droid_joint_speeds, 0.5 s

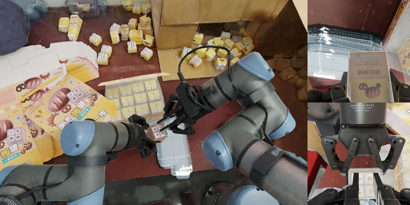R joints -60 -68 -145 -42 133 -69, 253 -71 179, -17 68 -71, 97 25 1, 20. L joints -96 -69 -157 -27 53 243, 246 -47 99, 17 -62 -77, 97 26 0, 51. Camera 72 3 747, 42 -9 -90, -10 -99 5

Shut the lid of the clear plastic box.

[0.10, -0.06, -0.05, 0.20, -0.03, 0.13, 0.77, 0.00, 0.00, 0.00, 0.00, 0.00, 0.00, 0.87]
